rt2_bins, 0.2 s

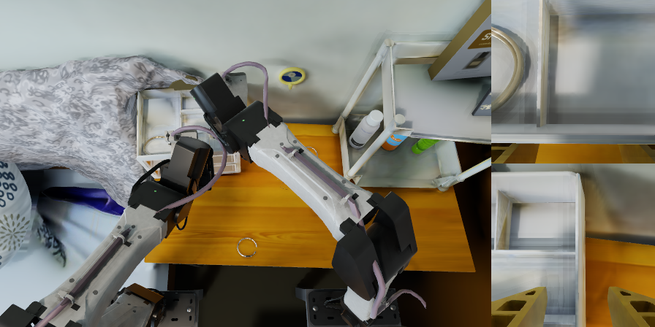R 410 37 169, 58 5 -82, 8 -100 0, 42. L 315 141 115, 59 4 -80, 6 -100 -1, 54. Camera 68 13 807, 34 0 -94, -1 -100 0

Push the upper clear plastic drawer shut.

0 128 128 128 128 128 128 154 125 128 127 129 127 128 109
